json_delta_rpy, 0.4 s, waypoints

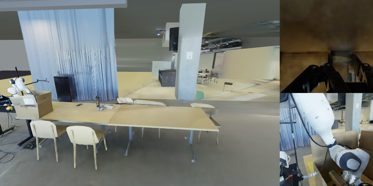R 377 -236 79, -57 -5 -82, -8 100 -1, 37. Camera 2949 -2300 1130, -14 95 -27, 99 14 0

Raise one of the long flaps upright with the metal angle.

{"arm": {"position": {"x": 16.2, "y": 3.1, "z": 6.0}, "rotation": {"roll": 0.8, "pitch": 0.8, "yaw": -0.1}, "grip": 0.01}}
